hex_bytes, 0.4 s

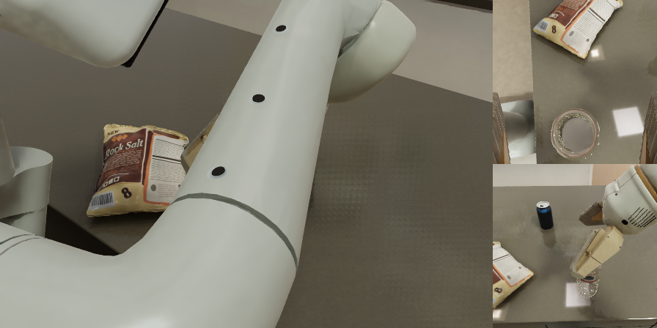R -15 368 682, -42 73 54, 77 -3 64, 137. Camera 575, 0 50 87, 100 0 0

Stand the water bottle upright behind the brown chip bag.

57D7DA7467A8A1389A32C
